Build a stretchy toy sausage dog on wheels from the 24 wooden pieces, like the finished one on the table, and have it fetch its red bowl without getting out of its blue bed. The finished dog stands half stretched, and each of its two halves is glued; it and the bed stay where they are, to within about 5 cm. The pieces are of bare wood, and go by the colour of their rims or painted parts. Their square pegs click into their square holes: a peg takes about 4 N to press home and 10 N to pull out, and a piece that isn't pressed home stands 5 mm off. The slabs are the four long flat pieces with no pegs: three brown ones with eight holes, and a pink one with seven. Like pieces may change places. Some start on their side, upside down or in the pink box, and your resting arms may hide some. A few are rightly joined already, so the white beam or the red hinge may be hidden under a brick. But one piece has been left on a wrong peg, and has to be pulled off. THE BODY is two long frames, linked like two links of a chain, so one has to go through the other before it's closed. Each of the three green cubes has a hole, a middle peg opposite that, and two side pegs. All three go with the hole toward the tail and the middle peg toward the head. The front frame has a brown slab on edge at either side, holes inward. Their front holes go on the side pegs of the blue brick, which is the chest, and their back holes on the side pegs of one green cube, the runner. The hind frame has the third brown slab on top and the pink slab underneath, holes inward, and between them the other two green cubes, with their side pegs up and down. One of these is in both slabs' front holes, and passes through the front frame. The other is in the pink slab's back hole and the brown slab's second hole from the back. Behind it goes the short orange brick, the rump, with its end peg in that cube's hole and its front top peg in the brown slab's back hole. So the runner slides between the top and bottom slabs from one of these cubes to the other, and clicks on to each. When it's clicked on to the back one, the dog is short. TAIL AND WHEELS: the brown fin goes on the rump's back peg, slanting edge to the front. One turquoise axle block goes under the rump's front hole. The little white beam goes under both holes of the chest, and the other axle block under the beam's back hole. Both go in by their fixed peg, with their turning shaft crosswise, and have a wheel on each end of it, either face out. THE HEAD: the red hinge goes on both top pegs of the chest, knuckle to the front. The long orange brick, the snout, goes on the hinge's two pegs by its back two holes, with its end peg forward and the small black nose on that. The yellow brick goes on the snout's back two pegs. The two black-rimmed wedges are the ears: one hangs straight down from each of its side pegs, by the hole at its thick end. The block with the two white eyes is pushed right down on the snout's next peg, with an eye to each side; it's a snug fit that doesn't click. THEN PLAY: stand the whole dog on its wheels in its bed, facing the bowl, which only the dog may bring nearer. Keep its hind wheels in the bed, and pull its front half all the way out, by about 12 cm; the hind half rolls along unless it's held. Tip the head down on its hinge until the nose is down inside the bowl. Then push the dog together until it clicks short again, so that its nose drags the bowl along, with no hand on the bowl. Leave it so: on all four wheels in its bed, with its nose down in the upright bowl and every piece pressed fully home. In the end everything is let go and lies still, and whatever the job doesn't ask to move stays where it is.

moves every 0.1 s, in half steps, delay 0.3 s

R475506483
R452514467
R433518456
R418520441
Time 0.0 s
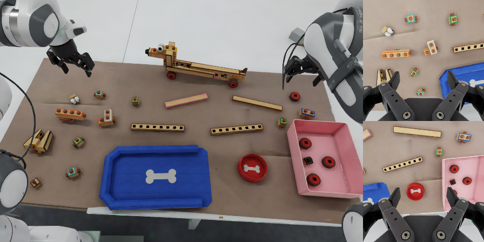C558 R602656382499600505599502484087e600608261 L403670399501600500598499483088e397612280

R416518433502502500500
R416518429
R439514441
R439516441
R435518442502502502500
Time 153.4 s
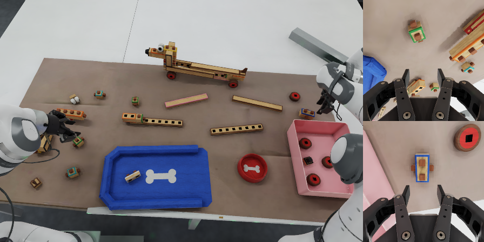C558 R666729406499600500531501595055e620630300 L389718368534586538446484583055e383613237

L473508453525480450500
L484518461525482452500e434554434
L494522470523484455500e433550450
L509520481518488463500
L522518495512492471500
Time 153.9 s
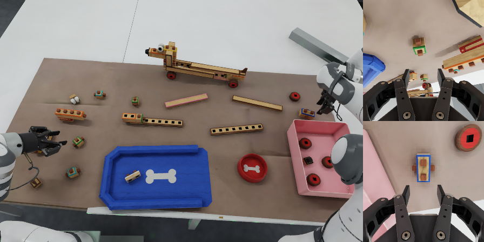C558 R665728406499600499531501595055e620630300 L376721359548569554431491572055e374619226

L528514504509496479500
L531514510507498484500
L527514510507498488500
L523512511507498490500
L521510511507496490500e462516506
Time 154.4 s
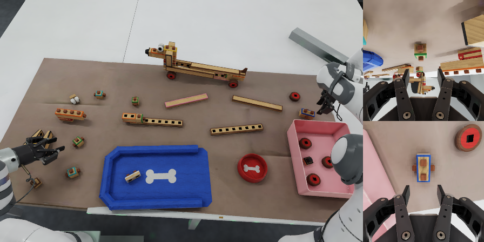C558 R665728406499600499531501595055e620630300 L374726355554556563426498567055e366623223

L519510513507496490500e466514508
L517508511506496492500
L512510507502498494500
L508506506
L506504504
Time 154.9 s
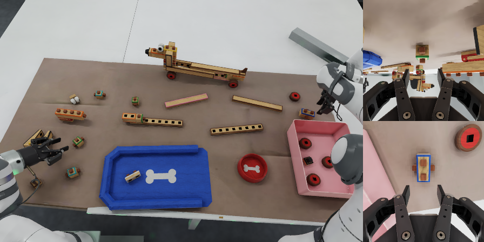C558 R665728406499600499531501595055e620630300 L376728357556552565425499566055e361624225

L504504504
L504504504
L504502504
L504498504
L502496504
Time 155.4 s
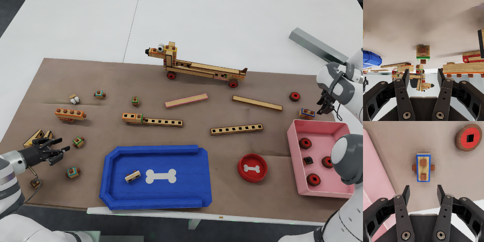C558 R665728406499600499530501595055e620630300 L377730357556551565424500565055e360624226

L502494502
L500494502
L500494502
L500494502
L502496500
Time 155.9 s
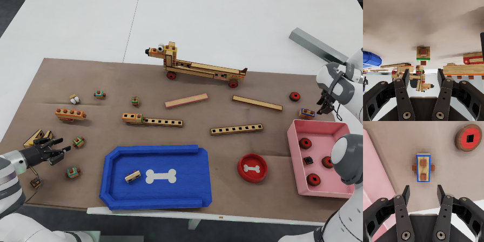C558 R665728406500600499530501595055e620630300 L378730358557551565424501565055e359625227

hold
hold
hold
hold
L502502498
L502502498
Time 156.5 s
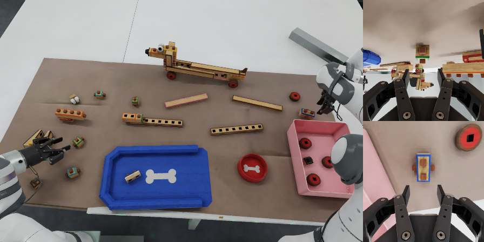C558 R666728406500600499530501595055e620630300 L378729358557550566424501565055e358625226

L502502498
L502502498
L502502498
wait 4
R502524502 L509520510
R502544502 L517534519
R502560500 L524544527
R500554498 L521534525
R500548496 L514524527
R498538496 L502514530e468508540
R498532496 L496510528e472508536
